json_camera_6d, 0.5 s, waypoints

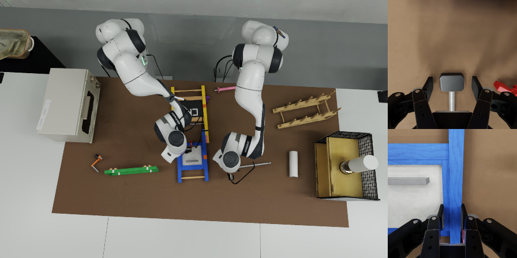R -79 133 1442, 0 28 96, -100 5 -1, 29. L 191 216 1432, 9 25 96, -13 -96 26, 65. Camera 1449, 0 -27 -96
{"right": {"position": [-0.079, 0.133, 1.442], "rotation": [0.055, 0.958, -0.281, -0.998, 0.053, -0.014], "gripper": 0.029}, "left": {"position": [0.191, 0.216, 1.432], "rotation": [-0.988, 0.147, 0.049, -0.130, -0.956, 0.264], "gripper": 0.065}}

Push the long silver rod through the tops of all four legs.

{"right": {"position": [-0.082, 0.131, 1.443], "rotation": [0.054, 0.961, -0.271, -0.999, 0.052, -0.015], "gripper": 0.000}, "left": {"position": [0.190, 0.217, 1.431], "rotation": [-0.988, 0.147, 0.047, -0.130, -0.955, 0.267], "gripper": 0.000}}
